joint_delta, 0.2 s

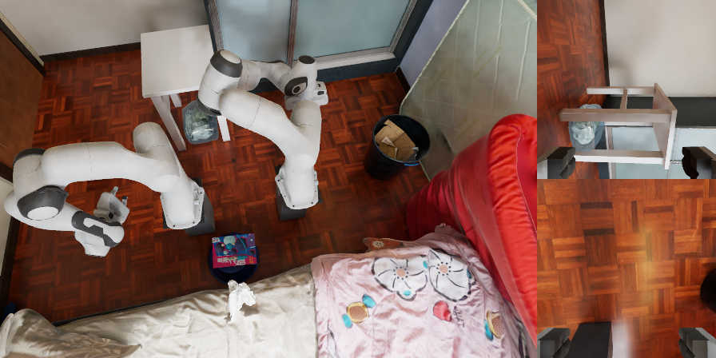R joints 72 64 -68 -150 83 124 -20, 327 -371 21, -16 -7 -98, -5 -100 8, 78. L joints 105 61 2 -122 -57 93 138, 85 547 -70, 95 -31 -5, 5 -2 100, 77. Camera -542 -30 1188, 42 -7 -90, -18 -98 0

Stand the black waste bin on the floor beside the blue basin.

R423528494528483488517499 L500500500500500500500501
